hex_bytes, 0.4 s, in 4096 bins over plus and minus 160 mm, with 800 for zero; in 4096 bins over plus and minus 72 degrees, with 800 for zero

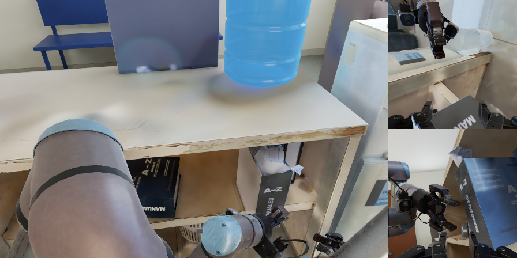R 351 729 475, -93 -32 21, 12 26 96, 34. L 223 679 502, 61 60 53, -60 78 -19, 68. Camera 774, -1 55 83, 100 3 0

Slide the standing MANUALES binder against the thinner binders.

8008008008008008009C08398378438107C380539B
